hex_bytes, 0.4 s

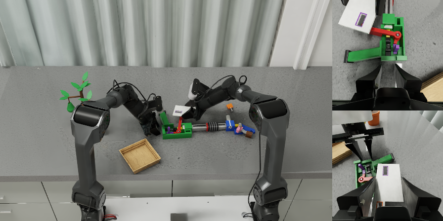R 89 997 1020, -70 69 15, 22 1 98, 57. L -35 1040 963, 49 87 4, 8 0 -100, 29. Camera 1065, 0 70 71, 100 0 0

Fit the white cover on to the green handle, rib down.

87F5E6854A037CB630D5B800800800800800800B3E
